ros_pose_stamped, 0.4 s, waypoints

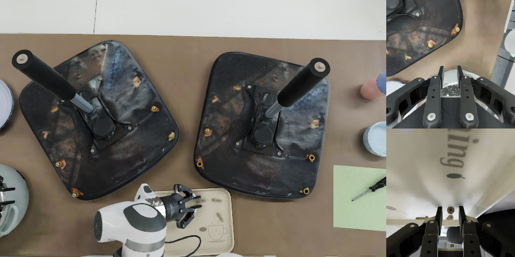R 333 -12 18, 7 -71 -70, 99 10 0, 27. L 377 439 274, 0 -1 -100, -100 -7 0, 26. Camera 450 15 874, 15 -1 -99, 1 -100 1
right_pose: {position: {x: 0.3335, y: -0.0125, z: 0.0177}, orientation: {x: 0.617, y: 0.685, z: -0.260, w: 0.286}}
right_gripper: {position: 0.0268}
left_pose: {position: {x: 0.3768, y: 0.4391, z: 0.2735}, orientation: {x: 0.731, y: -0.682, z: 0.004, w: 0.004}}
left_gripper: {position: 0.0264}

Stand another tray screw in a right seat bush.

right_pose: {position: {x: 0.3336, y: -0.0124, z: 0.0188}, orientation: {x: 0.617, y: 0.685, z: -0.260, w: 0.285}}
right_gripper: {position: 0.0003}
left_pose: {position: {x: 0.3768, y: 0.4391, z: 0.2734}, orientation: {x: 0.731, y: -0.682, z: 0.004, w: 0.004}}
left_gripper: {position: 0.0258}
